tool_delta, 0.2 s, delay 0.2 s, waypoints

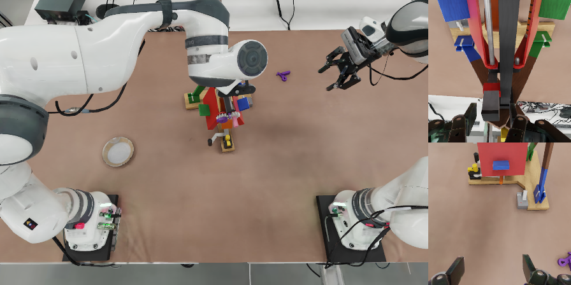R 399 656 491, -49 87 -6, -18 -3 98, 73. L 35 623 533, -11 78 62, -98 0 -18, 44. Camera 934, -1 94 35, 100 1 0

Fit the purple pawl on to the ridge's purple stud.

R500499500500500500499 L496497456503499500501
